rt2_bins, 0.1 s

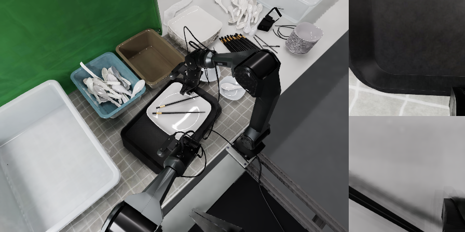R 335 -308 32, 1 -1 -100, 16 -99 1, 22. L 115 -63 29, 1 -1 -100, 18 -98 1, 0. Camera 34 60 774, 31 -28 -91, -66 -75 0

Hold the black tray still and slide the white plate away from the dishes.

0 128 128 128 128 128 128 198 128 128 128 128 128 128 255
